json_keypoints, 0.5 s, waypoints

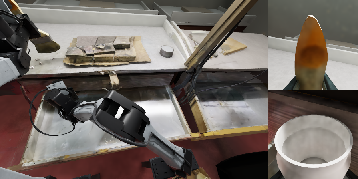R 433 266 113, 84 41 -35, 43 -90 0, 54. L 566 302 416, 99 14 7, 13 -98 13, 25. Camera 45 0 629, 55 -20 -81, -20 -97 10
{"right": {"points": [331.7, 216.8, 154.9, 416.9, 298.7, 112.7, 448.8, 232.4, 112.6]}, "left": {"points": [447.8, 284.8, 408.3, 569.3, 279.5, 419.2, 563.3, 324.2, 413.3]}}

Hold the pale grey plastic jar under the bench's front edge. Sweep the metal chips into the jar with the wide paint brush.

{"right": {"points": [330.1, 216.1, 168.7, 424.8, 280.9, 129.5, 439.2, 250.9, 129.0]}, "left": {"points": [465.1, 284.3, 367.7, 585.2, 286.3, 376.9, 583.4, 306.0, 374.2]}}
